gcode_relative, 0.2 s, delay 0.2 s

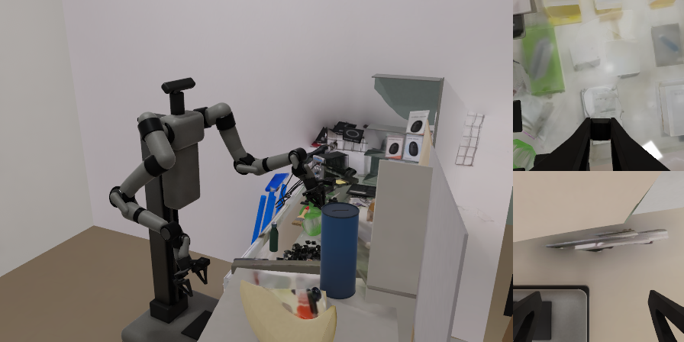R 318 -282 -200, 50 1 -87, 0 -100 -1, 89. L 614 219 17, 51 -1 -86, -4 -100 -1, 16. Base. Camera 1270 -1451 825, -48 81 -34, 86 51 0

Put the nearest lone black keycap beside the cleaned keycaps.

T1 G91 G1 X0.0 Y0.0 Z0.0 A0.0 B0.0 C0.0 S89.9
T2 G91 G1 X0.1 Y-0.6 Z-0.5 A-0.1 B0.0 C-0.1 S0.6
